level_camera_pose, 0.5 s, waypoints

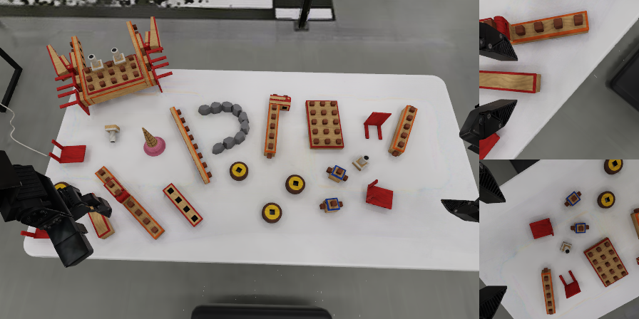R 393 486 169, 1 96 29, 51 -25 82, 103. L -350 684 127, 0 100 1, -78 0 -62, 55. Camera 740, 0 92 39, 100 0 0
R598621292501596529551475582103 L413671282500600501422500438055

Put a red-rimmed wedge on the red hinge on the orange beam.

L412682281499600500419500442054
